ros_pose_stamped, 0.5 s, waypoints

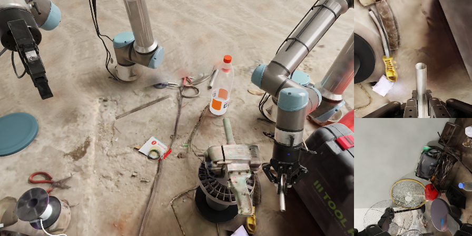R 690 -135 605, 57 74 -37, -13 -36 -92, 88. L 502 425 181, 46 23 -86, -17 97 16, 15. Camera 926 230 943, -59 -23 -78, -36 93 0
right_pose: {position: {x: 0.6898, y: -0.1347, z: 0.6050}, orientation: {x: -0.797, y: 0.221, z: -0.210, w: 0.522}}
right_gripper: {position: 0.0876}
left_pose: {position: {x: 0.5022, y: 0.4249, z: 0.1809}, orientation: {x: -0.063, y: 0.961, z: 0.102, w: 0.248}}
left_gripper: {position: 0.0148}

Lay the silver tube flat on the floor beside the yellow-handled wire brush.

right_pose: {position: {x: 0.6898, y: -0.1350, z: 0.6053}, orientation: {x: -0.796, y: 0.222, z: -0.211, w: 0.521}}
right_gripper: {position: 0.0874}
left_pose: {position: {x: 0.4638, y: 0.4385, z: 0.0636}, orientation: {x: -0.062, y: 0.961, z: 0.102, w: 0.249}}
left_gripper: {position: 0.0000}
